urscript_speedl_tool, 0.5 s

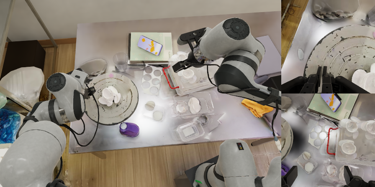R 192 750 454, -19 95 24, 92 8 39, 90. L -272 939 395, 4 96 26, 91 -14 39, 7. Camera 1100, 0 92 40, 100 0 0

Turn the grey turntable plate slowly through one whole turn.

speedl(in_tool([0.000, 0.000, 0.000, 0.00, 0.00, 0.00]), a=5) # right
rq_move(0) # right
speedl(in_tool([-0.014, -0.088, -0.181, 0.01, -0.01, -0.01]), a=5) # left
rq_move(27) # left
